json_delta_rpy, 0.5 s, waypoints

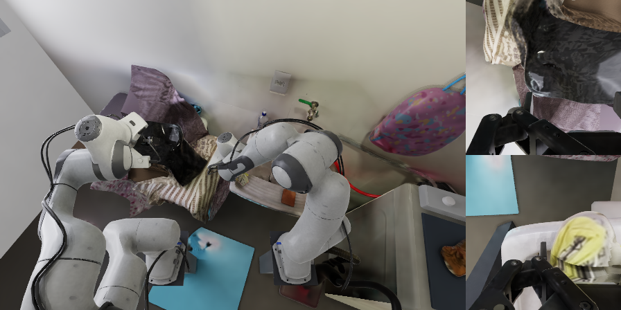R 379 -33 18, -7 -18 -98, 92 -40 1, 62. L 349 352 381, 46 -2 -89, 0 100 -2, 87. Camera -134 11 1106, 51 -2 -86, 0 -100 3

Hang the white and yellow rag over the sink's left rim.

{"right": {"position": {"x": -0.4, "y": -0.2, "z": 3.4}, "rotation": {"roll": 0.1, "pitch": 0.0, "yaw": 0.0}, "grip": 0.99}}
